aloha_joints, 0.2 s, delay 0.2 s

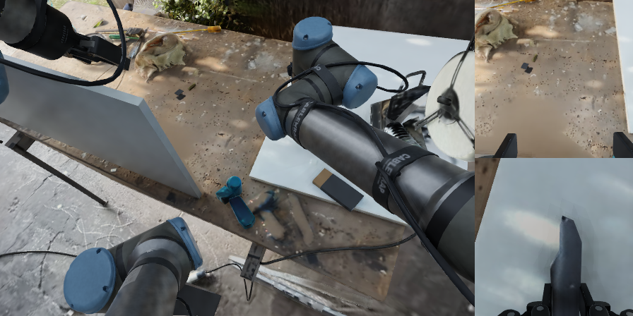R joints -38 -130 -75 -66 92 31, 553 106 57, 0 0 -100, 34 -94 0, 27. L joints -45 -53 -111 -85 73 40, 368 449 408, 47 2 -88, 2 -100 -2, 87. Camera 79 0 753, 40 32 -86, 36 -92 -18
[-0.793, -0.927, -1.934, -1.484, 1.277, 0.703, 0.99, -0.671, -2.267, -1.303, -1.150, 1.599, 0.550, 0.31]

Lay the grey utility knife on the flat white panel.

[-0.793, -0.927, -1.934, -1.484, 1.277, 0.703, 0.99, -0.671, -2.290, -1.320, -1.111, 1.598, 0.550, 0.00]
